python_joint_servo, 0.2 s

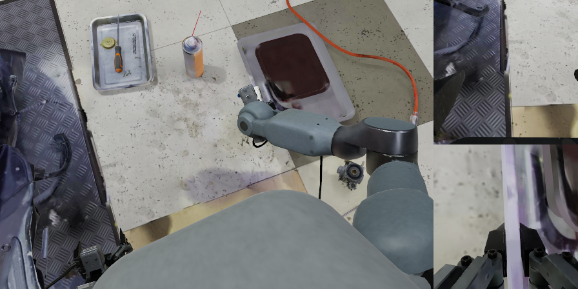R joints -31 55 -40 63 82 -25 49, 505 -375 29, 37 -38 -85, -13 -92 36, 12. L joints 116 -74 -30 -123 -11 14 -3, 295 220 233, 81 -9 -58, -12 -99 0, 101. Camera 77 1 1209, 30 -14 -94, -42 -91 0
right.servo_j([-0.540, 0.951, -0.693, 1.096, 1.431, -0.437, 0.849])
right.gripper.move(0.012)
left.servo_j([2.024, -1.294, -0.521, -2.149, -0.195, 0.239, -0.054])
left.gripper.move(0.101)

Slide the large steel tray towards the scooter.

right.servo_j([-0.586, 0.970, -0.691, 1.202, 1.447, -0.417, 0.950])
right.gripper.move(0.000)
